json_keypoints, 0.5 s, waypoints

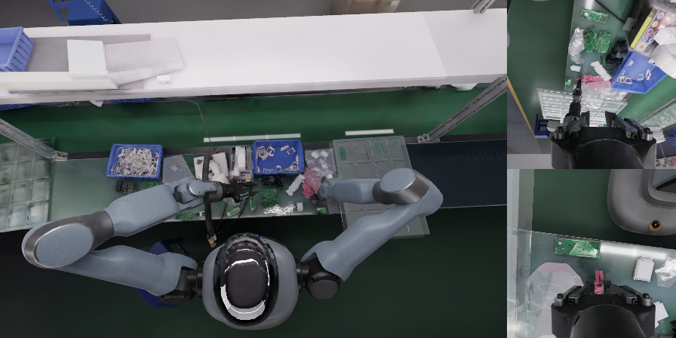R 310 -334 13, 7 1 -100, -14 99 0, 13. L 309 -37 299, 18 -74 -64, 97 23 0, 27. Camera 66 -18 1287, 31 -1 -95, -5 -100 0
{"right": {"points": [301.3, -335.0, 133.1, 312.2, -349.8, 13.4, 307.8, -317.3, 13.5]}, "left": {"points": [287.6, 51.9, 376.0, 331.6, -32.0, 298.7, 286.0, -42.8, 298.7]}}

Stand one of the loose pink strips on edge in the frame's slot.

{"right": {"points": [301.0, -335.4, 132.5, 311.1, -344.0, 12.7, 308.1, -323.3, 12.8]}, "left": {"points": [287.9, 51.3, 375.4, 331.8, -32.9, 298.4, 286.3, -43.3, 298.0]}}
